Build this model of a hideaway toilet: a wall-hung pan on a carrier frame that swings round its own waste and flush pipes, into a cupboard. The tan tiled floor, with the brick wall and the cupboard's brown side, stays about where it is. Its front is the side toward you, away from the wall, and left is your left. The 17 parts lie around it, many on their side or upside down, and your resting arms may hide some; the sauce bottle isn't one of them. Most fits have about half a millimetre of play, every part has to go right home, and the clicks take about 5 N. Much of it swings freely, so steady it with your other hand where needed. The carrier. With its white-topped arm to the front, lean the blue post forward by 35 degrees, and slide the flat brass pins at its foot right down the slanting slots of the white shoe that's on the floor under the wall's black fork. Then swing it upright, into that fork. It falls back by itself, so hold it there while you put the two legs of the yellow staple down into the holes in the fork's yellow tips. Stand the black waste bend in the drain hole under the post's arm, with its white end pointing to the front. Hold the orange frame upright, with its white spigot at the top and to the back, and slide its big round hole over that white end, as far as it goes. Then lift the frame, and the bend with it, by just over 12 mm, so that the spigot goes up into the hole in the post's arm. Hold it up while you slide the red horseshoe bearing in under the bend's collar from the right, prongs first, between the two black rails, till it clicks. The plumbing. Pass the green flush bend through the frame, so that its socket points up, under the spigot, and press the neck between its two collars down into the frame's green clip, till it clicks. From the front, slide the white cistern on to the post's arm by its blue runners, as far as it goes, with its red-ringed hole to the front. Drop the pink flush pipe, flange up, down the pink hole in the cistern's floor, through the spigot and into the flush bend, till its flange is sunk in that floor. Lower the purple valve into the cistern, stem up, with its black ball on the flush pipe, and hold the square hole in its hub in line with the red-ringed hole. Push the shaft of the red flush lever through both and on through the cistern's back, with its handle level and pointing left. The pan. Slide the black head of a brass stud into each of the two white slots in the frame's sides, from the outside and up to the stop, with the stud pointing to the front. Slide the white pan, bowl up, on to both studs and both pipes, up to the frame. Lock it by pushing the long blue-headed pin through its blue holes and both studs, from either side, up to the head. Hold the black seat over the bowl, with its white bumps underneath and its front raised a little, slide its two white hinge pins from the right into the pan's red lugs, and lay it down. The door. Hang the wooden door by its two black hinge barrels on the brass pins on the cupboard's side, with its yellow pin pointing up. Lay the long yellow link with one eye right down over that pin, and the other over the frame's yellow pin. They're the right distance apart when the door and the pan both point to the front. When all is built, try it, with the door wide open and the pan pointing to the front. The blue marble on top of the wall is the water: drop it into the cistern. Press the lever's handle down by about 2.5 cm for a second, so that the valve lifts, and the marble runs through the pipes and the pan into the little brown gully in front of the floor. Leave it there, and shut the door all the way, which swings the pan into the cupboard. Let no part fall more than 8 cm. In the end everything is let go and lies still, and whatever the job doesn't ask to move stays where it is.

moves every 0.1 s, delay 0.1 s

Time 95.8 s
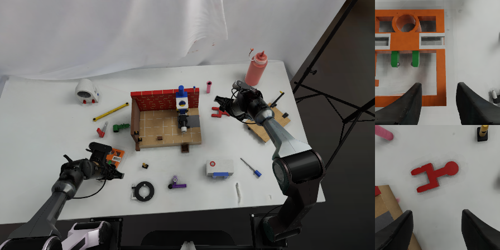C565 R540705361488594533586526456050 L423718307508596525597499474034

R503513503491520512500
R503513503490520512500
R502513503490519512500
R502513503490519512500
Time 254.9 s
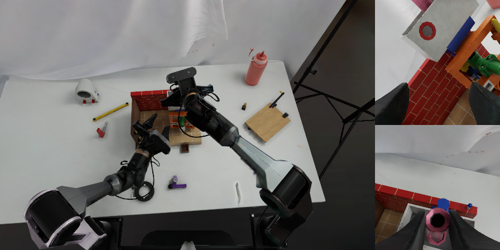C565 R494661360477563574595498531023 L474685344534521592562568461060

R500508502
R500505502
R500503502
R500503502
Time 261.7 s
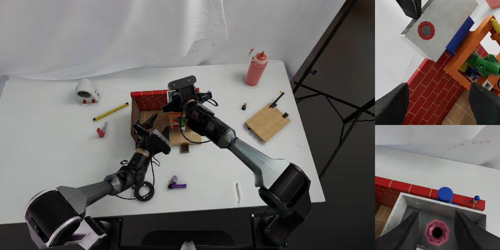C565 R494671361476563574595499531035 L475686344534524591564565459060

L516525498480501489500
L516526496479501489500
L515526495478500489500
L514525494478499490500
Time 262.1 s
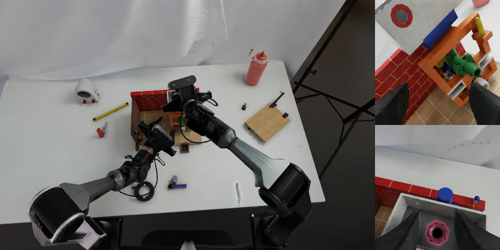C565 R494671361476563574595499531035 L480694343538538584571547447060

L514524493478499491500
L513523492478498491481
L511523491478497491481
L510523490478497492491
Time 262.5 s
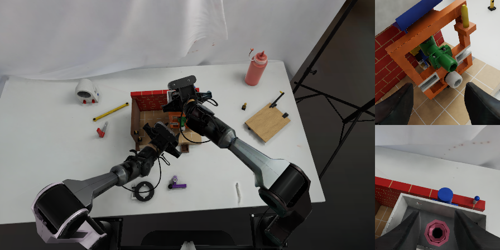C565 R494671361476563574595499531035 L484701341542553574576524440047

L509523489478496493500
L508522488478496494500
L508521487477495495500
L506520486477494495500
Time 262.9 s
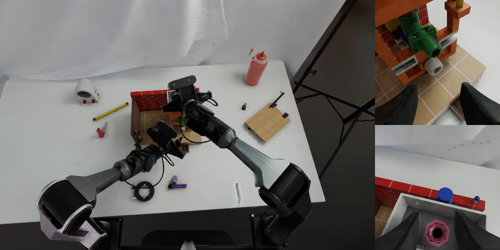C565 R494671361476563574595499531035 L488708337543567560581500441042

L505519485477494496500
L503518484477493497500
L503518483477493497500
L502516482478492498500
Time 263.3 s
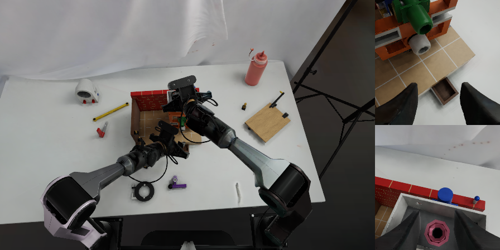C565 R494671361476563574595499531035 L489713333542577547585485449042

L501515482478492498500
L499514482477490499500
L498513481478491501500
L497512480477489502500
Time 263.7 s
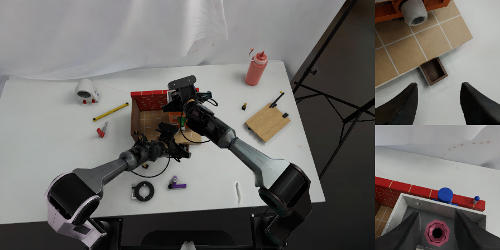C565 R494671361476563574595499531035 L490717327541586532588472463042

L496511480478490503500
L494510480478490504500
L493509480479489504500
L492507480479489506500
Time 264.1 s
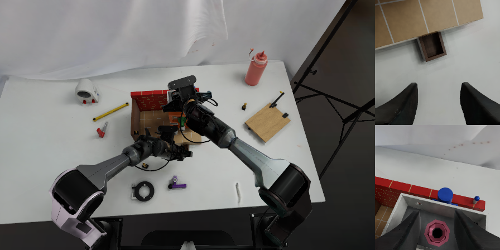C565 R494671361476563574595499531035 L489720321536592515592467481042

L491506479479489506500
L490504479479489508500
L488503479480489509500
L488501479480488510500
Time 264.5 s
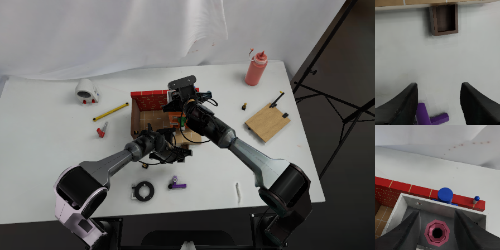C565 R494671361476563574595499531035 L488720315530595498595470501042

L487501479480488510500
L486500481482489510500
L486499483484490510500
L488499486487492509500
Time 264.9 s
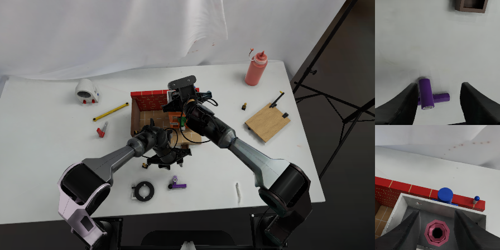C565 R494671361476563574595499531035 L485720309523596483596480519042

L491502488490495507500
L493505490493497506500
L494507491494498505500
L495508491495498505500
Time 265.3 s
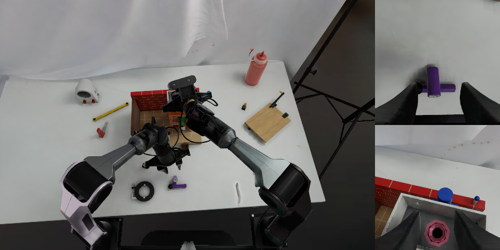C565 R494671361476563574595499531035 L483720306519595475596488526042

L496508491495498505500
L496506492496498504500
L497504493497500503500
L497503494498501502500
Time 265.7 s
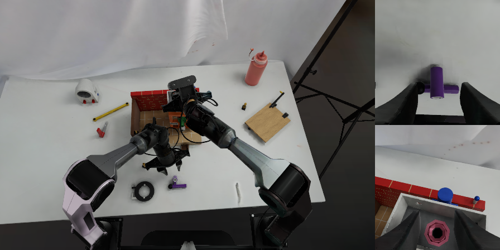C565 R494671361476563574595499531035 L482721305517595472595492530042

L497503494498501502500
L497503494498501502500
L497502494498501502500
L497502495
L497502496
L498502497
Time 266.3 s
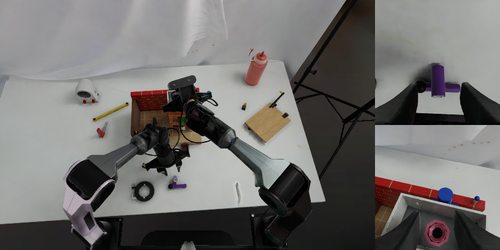C565 R494671361476563574595499531035 L482721304516594471595493529042

L499501498
hold
hold
hold
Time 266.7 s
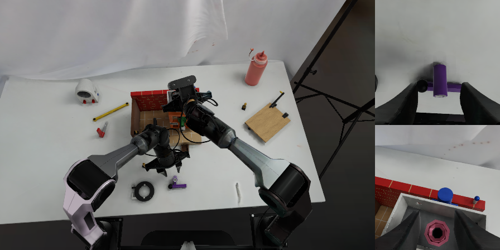C565 R494671361476563574595499531035 L482722304515594471595494529042

hold
L502509497
L503516494499499499500
L505519495499498499500
L506514498
L507511499
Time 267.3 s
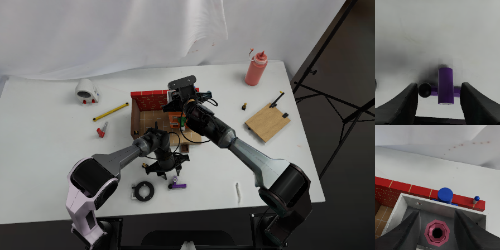C565 R494671361476563574595499531035 L481726301514594468595496531042

L506510499
L506510499
L506506501
L506506501
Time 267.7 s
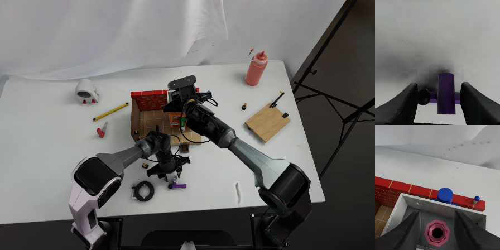C565 R494671361476563574595499531035 L482730300514594468595496531042

L506506501
L506507500
L505507500
L505505501
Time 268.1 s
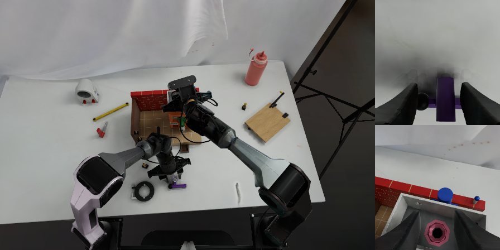C565 R494671361476563574595499531035 L483732299514594468595496531042

L504502502
L504501503501500498460
L504500503501500498460
L504500503501500498473
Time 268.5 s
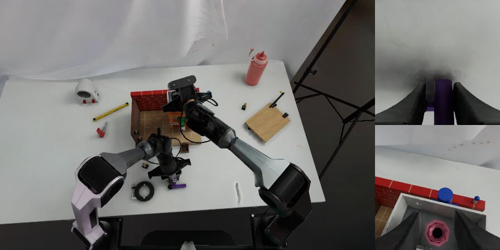C565 R494671361476563574595499531035 L483733299514594468595496531022

L504500503501500498483
L504500503501500498483
L503500503501500498483
L502500502
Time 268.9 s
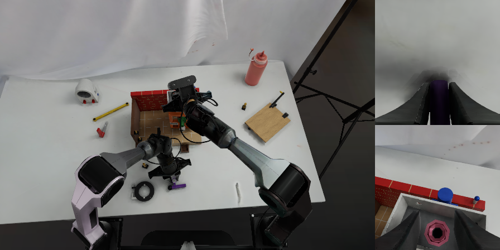C565 R494671361476563574595499531035 L483733299515594468595495531017

L501500502
L500500502
hold
L500492500
L499484499
L499477499
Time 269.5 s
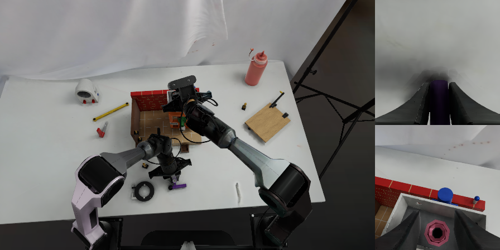C565 R494671361476563574595499531035 L484732299516594468595494530017

L499472499
L498478499
L498486499
L497491499
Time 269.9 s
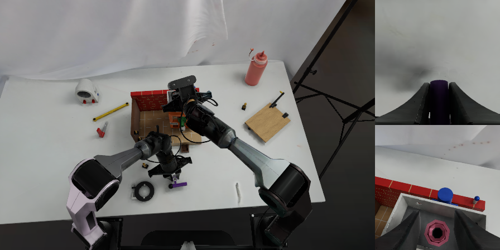C565 R494671361476563574595499531035 L484727299517594469595493531017

L497493499
L498493499
L498493499
L498494500
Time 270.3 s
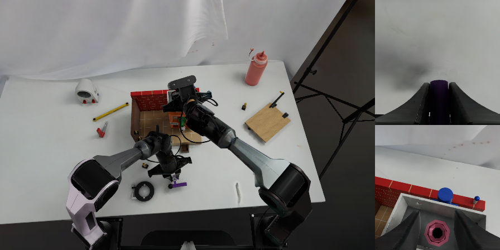C565 R494671361476563574595499531035 L484726299517594469595493531017

L499496500
hold
hold
hold
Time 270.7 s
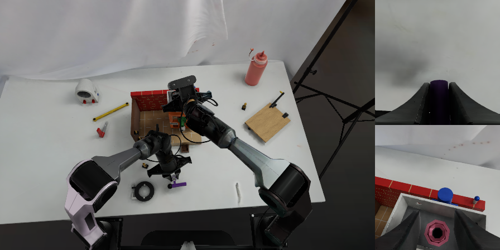C565 R494671361476563574595499531035 L484725299516594469595494530017

hold
L505493508502497496490
L510486516505494493490
L515477524508491489490
L519472528509488486490
L517477523507490489490
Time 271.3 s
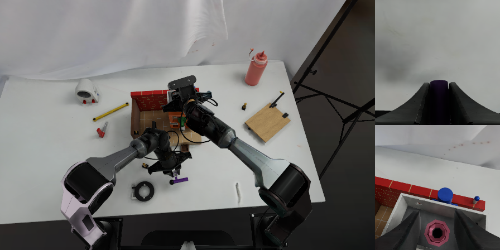C565 R494671361476563574595499531035 L486720303524594475593486535017

L516476524507490489490
L516473526508489488490
L514474524508490488490
L513471526508490488490
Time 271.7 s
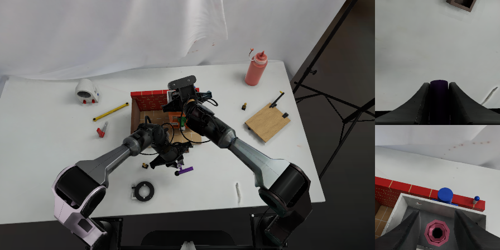C565 R494671361476563574595499531035 L490712310536592485586473542017

L513468527509489487490
L511470525508490488490
L510471523508491489490
L509472522507491490490
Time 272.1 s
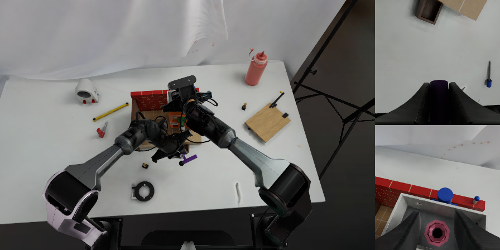C565 R494671361476563574595499531035 L494703317548588496578459548017

L507474520506492491490
L506476518506492491490
L505478517506493492490
L505479516505494492490
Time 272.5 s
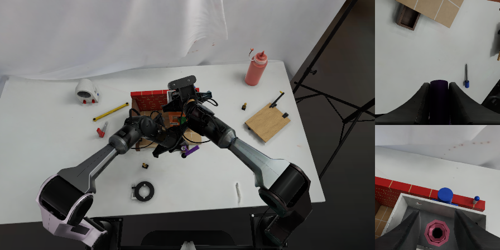C565 R494671361476563574595499531035 L495696322555584505571450550017

L504479516505494493490
L504478516505494493490
L503484512505495494490
L503490509503496496490
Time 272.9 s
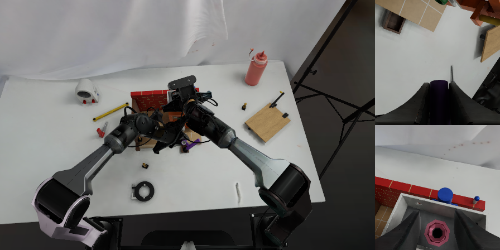C565 R494671361476563574595499531035 L496690326559580511566445551017

L502495507502497497490
L502497505501498498490
L502498505502498498490
L502498505502498498490
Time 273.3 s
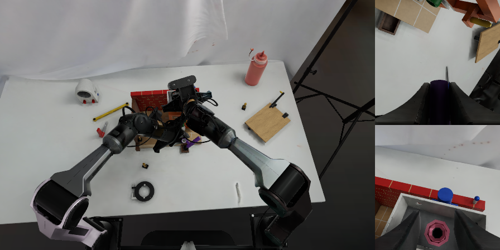C565 R494671361476563574595499531035 L496689327560579513564443552017

L501498504
hold
hold
hold
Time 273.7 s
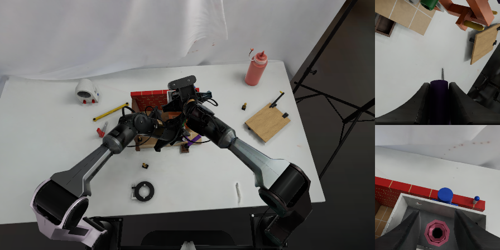C565 R494671361476563574595499531035 L497688328561578515562441552017

hold
hold
hold
hold
hold
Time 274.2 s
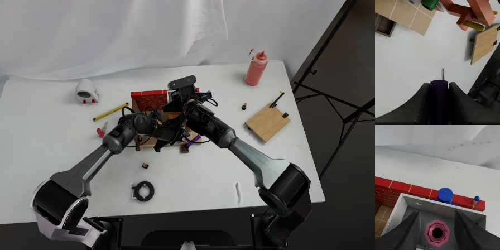C565 R494671361476563574595499531035 L496688328561578515562441552017

R501494498
R501488495
R505485494499501501500
R507484493
R511487493496502503500
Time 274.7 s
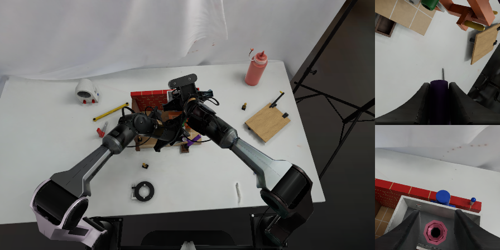C565 R494667360477563574595499531035 L496688328561578515562441552017

R514490494494502504500
R518491493492502505500
R520491492491502506500
R521485486489500509500
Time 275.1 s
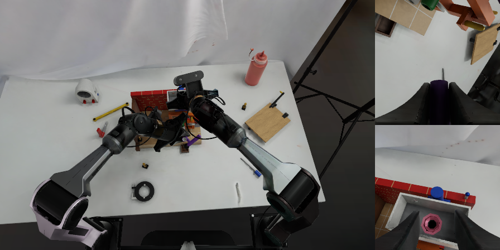C565 R498664358475566571596505529035 L496688328561578515562441552017

R522479481487499512500
R519473475487495515492
R514470471488492516492
R507479478492493511500
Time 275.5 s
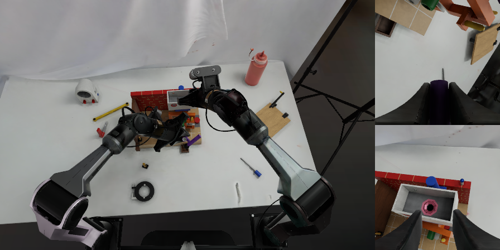C565 R506656352465571561593522529030 L496688328561578515562441552017

R503486479494492512500
R502492477495491515500
R503491475496491519500
R502488475498492520500
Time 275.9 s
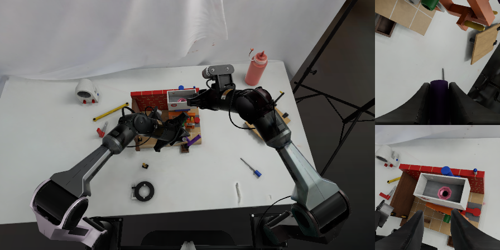C565 R508650344449569552586538535028 L496688328561578515562441552017

R502483479501494521500 L501490505501498497490
R504480482503496522500 L501480509503496494490
R499486492503498517500 L500468515506493491490
R493494500503499512500 L500459519508492489490
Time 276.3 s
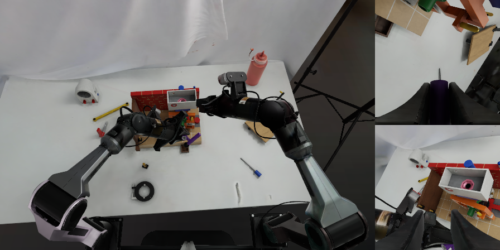C565 R509644336431555547572556541028 L496685329563576518559439553017

R492500504502500507500 L500463517507493491490
R496503504501501504500 L499462517507493491490
R498503503 L497459517508492490490
R499503502 L497458517508491489490
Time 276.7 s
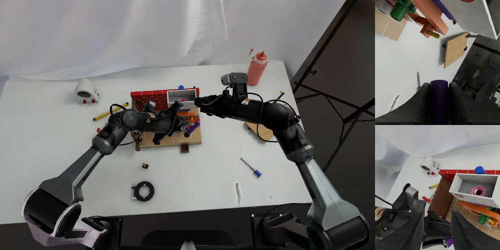C565 R507643337427548548568560543028 L496675334568567529548429552017

R499503501 L496459515507492490490
R499503501 L496465513506493491490
R499503501 L497470510505494493490
L498475508504495494490
